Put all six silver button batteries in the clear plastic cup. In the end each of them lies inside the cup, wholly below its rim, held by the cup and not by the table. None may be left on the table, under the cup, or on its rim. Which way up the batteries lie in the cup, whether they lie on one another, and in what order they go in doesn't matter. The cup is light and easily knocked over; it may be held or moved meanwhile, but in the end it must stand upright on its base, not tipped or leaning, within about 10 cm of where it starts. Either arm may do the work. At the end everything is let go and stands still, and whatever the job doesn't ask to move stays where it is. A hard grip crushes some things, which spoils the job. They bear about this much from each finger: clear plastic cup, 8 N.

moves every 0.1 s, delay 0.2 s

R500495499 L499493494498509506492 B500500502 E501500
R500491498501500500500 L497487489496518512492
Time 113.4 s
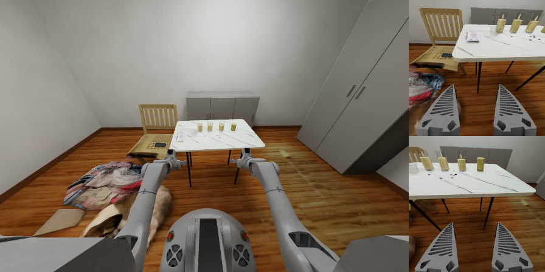C533 R565657411501564576600498500119e552597263 L449658407500566575600498501119e434597262 E500533

R500488497502500500500 L488481486493523513485
R500489495502500500500 L485478484491526511489
R500488495502500500500 L483474484484528511483
R500487494502500500500 L481472483477528513487
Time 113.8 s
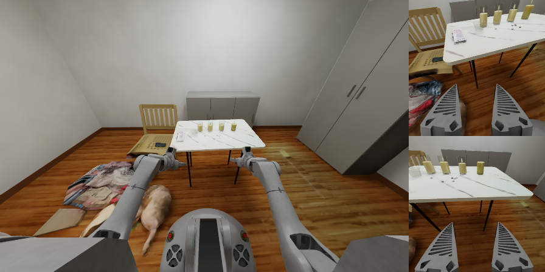C533 R565652411501562578600498500119e552598261 L451653400515574565594509468099e418586270 E500533

R500486494502500500500 L471463489479521513481
R500485494503500500500 L467455495484514511487
R501484494 L475455493487510509481
R501484494503500500500 L479455493489508507486
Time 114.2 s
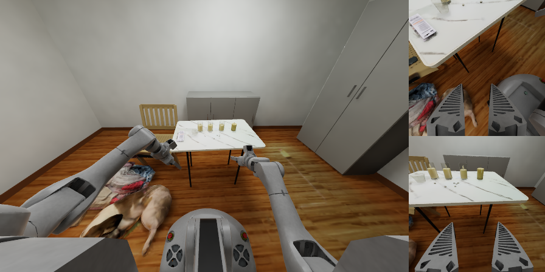C533 R565646410501559581600498500119e553598258 L448646388521593529574504433071e400557292 E500533

R501484495 L480453495491503506480
R501484495503500500500 L484453495493499505487e503414522
R501484495 L483451496494497507483e511417519
R501486494502500500500 L485449500495497507488e520423517
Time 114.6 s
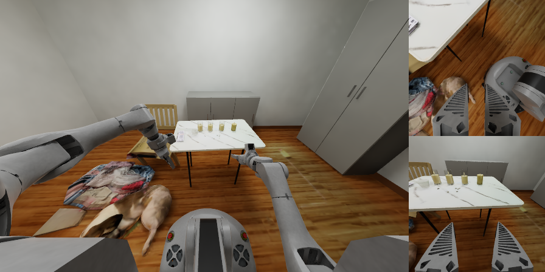C533 R565638408501556583600498500119e553599255 L444637377515599507568495427042e399528305 E500533

R501487495502500500500 L490451505497498509486
R501488495502500500500 L495458503497499511492
R502489496 L497465500497500512500
R502491496502500500500 L497468501498500512500
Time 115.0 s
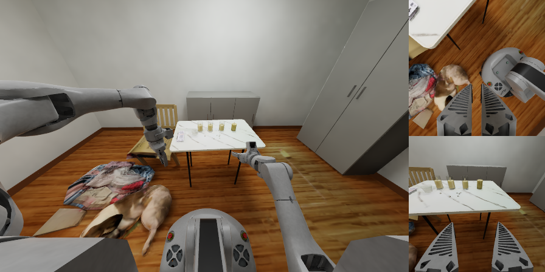C533 R565632407501553585600498500119e553599253 L439625370502600495571495430021e409502312 E500533

R501495497 L500479504500501507500
R500499498 L502488508502501502500
L500497502
hold
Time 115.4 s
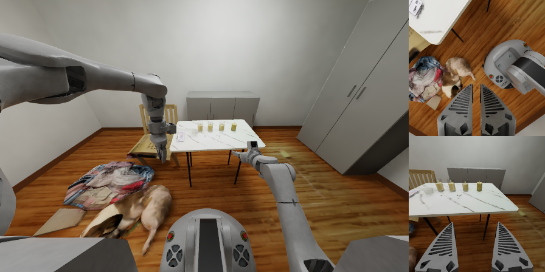C533 R565630406501552586600498500119e553599251 L438617370491599493571501430021e421491315 E500533

hold
B505499496
B510498492
B515498489
B519497487
B521497486
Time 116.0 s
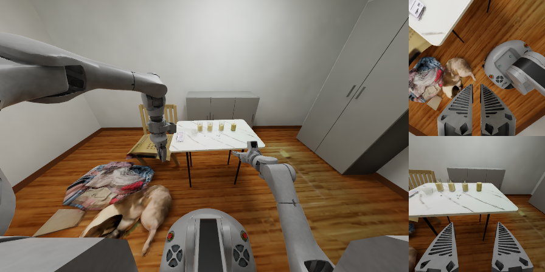C533 R566630406502552586600498499119e553599252 L438617371492599493571501429021e421490317 E500533

B521496486
B521496486
B521496486
B522496486
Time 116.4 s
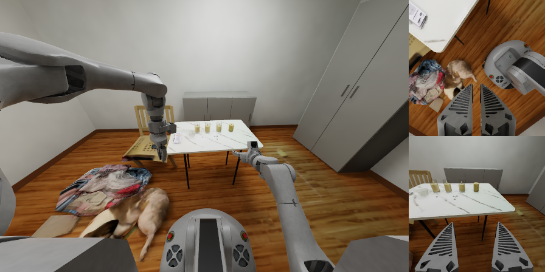C535 R562636404502552586600498499119e549605250 L434623369492599493571501429021e417497314 E500533

B522496486
B522496486
B522496486
B522496486
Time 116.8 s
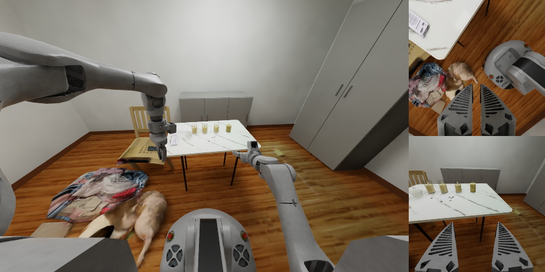C534 R567640408502552586600498499119e554609254 L440627374492599493571501429021e422500319 E500533

B522496486
B522496486
B522496486
B522496486
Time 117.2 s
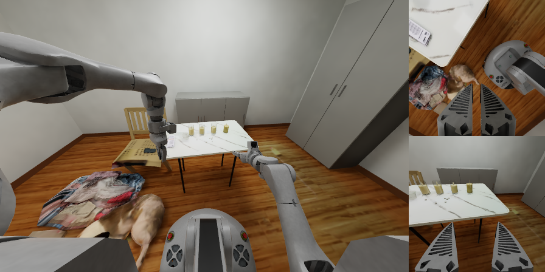C533 R567635404502552586600498499119e553604250 L439622370492599493571501429021e422496315 E500533

B522496486
B521496486
B521496486
B521496486
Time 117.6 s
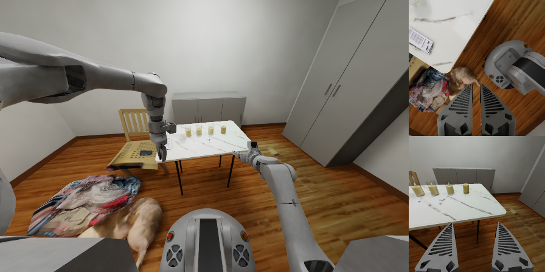C533 R567635406502552586600498499119e554605252 L440622372492599493571501429021e422496317 E500533

B522496486
B522496486
B522496486
B522496487
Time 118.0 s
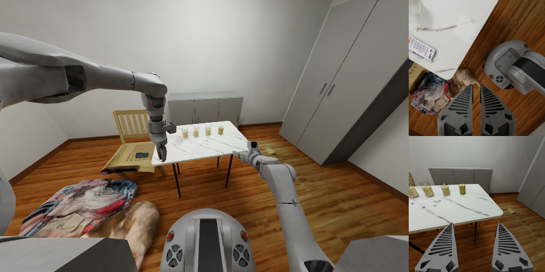C533 R565635404501552586600498500119e552604249 L437622368492599493571501430021e420496313 E500533

B522497487
B522497486
B522497486
B522496486
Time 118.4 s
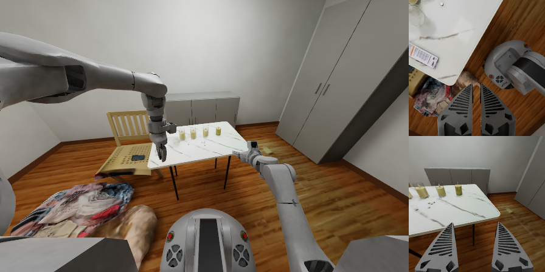C533 R568633405503552586600498498119e553603251 L440620372491599493570501429021e422494317 E500533

B522496486
B522496486
B522496486
B522496486
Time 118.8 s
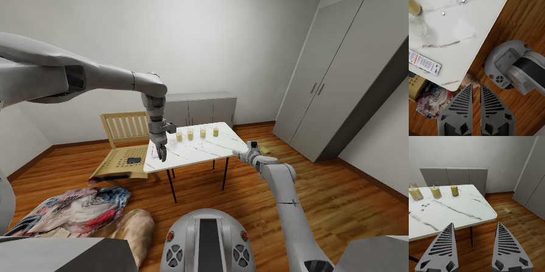C533 R570629406502552586600498499119e556598251 L442615372492599493570501429021e424489317 E500533

B522496486
B522496486
B522496486
B522497486
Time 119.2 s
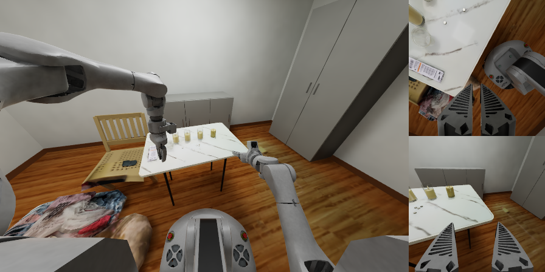C533 R565635407503552586600498498119e550604253 L437621374491599493570501429021e419495319 E500533

B522497486
B522497486
B522497486
B522496486
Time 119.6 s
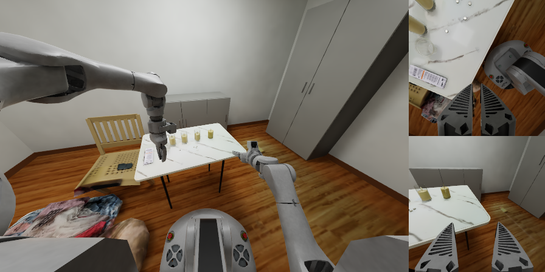C533 R567633407502552586600498499119e554603252 L440620372492599493571501430021e422494317 E500533

B521496486
B521496486
B522496486
B522497486
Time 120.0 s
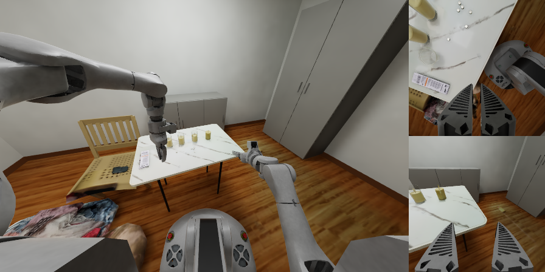C533 R571633410500552586600498501119e560602255 L444619373492599493572501431021e427493318 E500533

B522497486
B522497486
B522496486
B522496486
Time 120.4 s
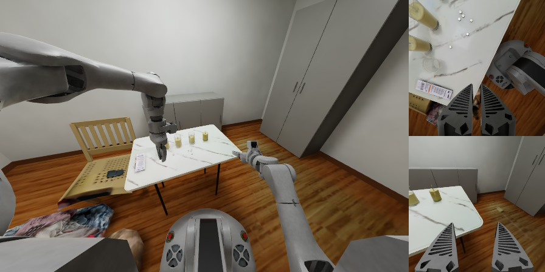C534 R570635409500552586600498501119e558604255 L443622373492599493572501430021e426495318 E500533

B522496486
B522497486
B522497486
B522497486
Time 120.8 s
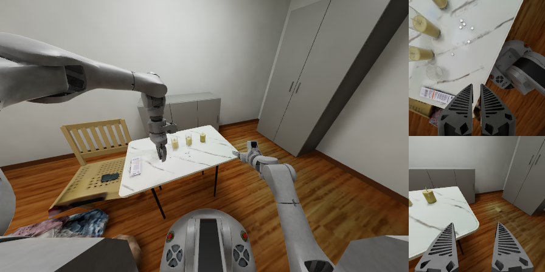C533 R569636405502552586600498499119e555605251 L442623371492599493570501429021e424496316 E500533

B522497486
B522496486
B522496486
B522496486
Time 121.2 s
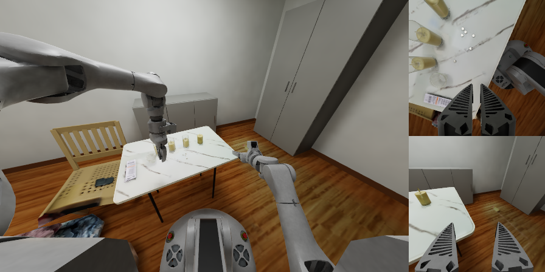C533 R567633407503552586600498498119e552602253 L439620373491599493570501429021e421494319 E500533

B522497486
B522497486
B522497486
B522497486
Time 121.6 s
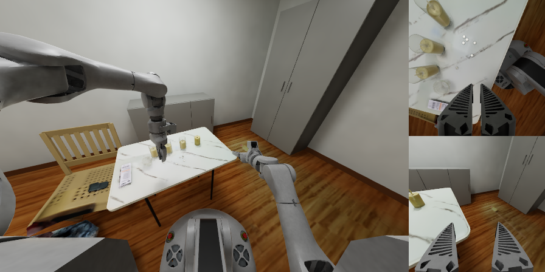C533 R568633406502552586600498499119e555602252 L440620371492599493571501430021e423494316 E500533

B522497486
B522497486
B522497486
B522497486
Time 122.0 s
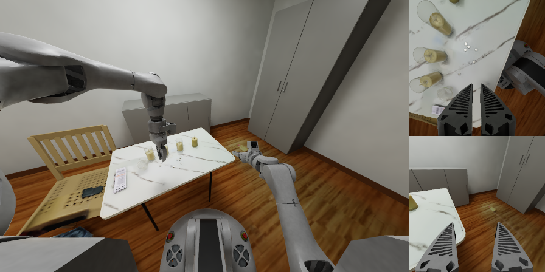C533 R565639408502552586600498498119e551608253 L437625374491599493570501429021e419499319 E500533

B522496486
B522496486
B522496486
B522497486
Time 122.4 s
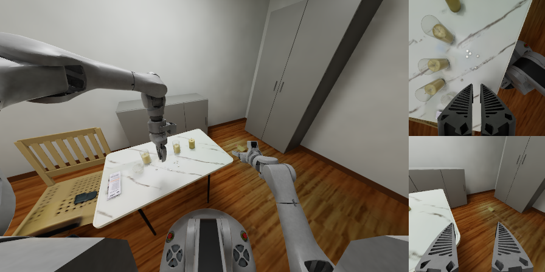C533 R567632408500552586600498501119e556601254 L440619371492599493572501430021e423492316 E500533

B522497486
B522497486
B522497486
B522497486
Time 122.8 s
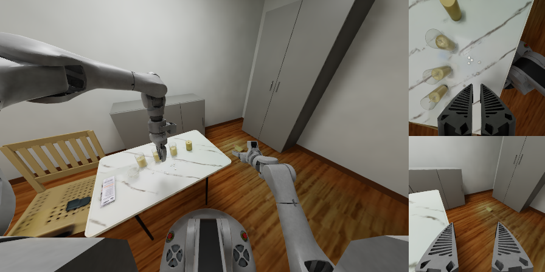C533 R564635405502552586600498499119e550604250 L436621370492599493571501429021e419495315 E500533

B517498490
B512499494
B508499497
hold
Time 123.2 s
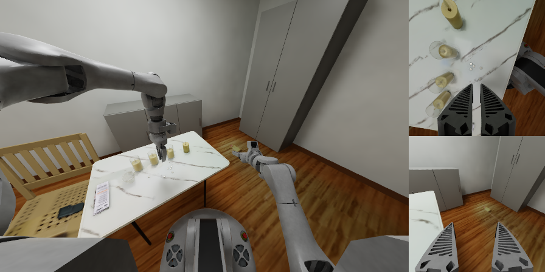C533 R566633405502552586600498499119e552602251 L439620371492599493570501429021e421493316 E500533

hold
hold
hold
hold
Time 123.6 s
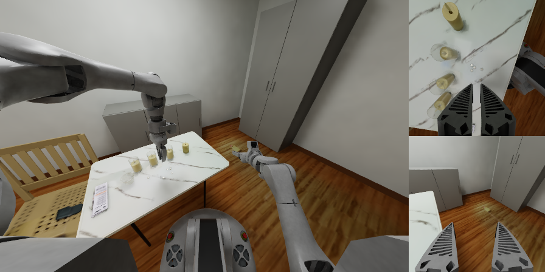C534 R566636404501552586600498500119e554606250 L439623368492599493571501430021e420497312 E500533

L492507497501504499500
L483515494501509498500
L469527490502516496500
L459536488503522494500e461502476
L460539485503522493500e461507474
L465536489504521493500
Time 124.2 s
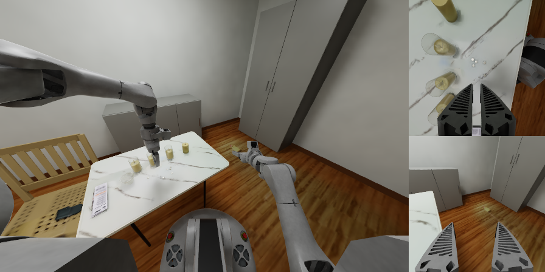C534 R566636404501552586600498500119e554606249 L424635363493600496554500416021e410499307 E500533

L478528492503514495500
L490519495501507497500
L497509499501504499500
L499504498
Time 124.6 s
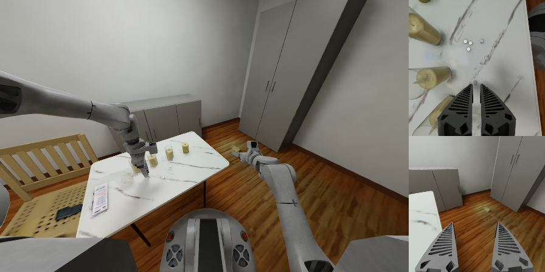C534 R566636404501552586600498500119e554606249 L414647360499600501535501406021e400502300 E500533

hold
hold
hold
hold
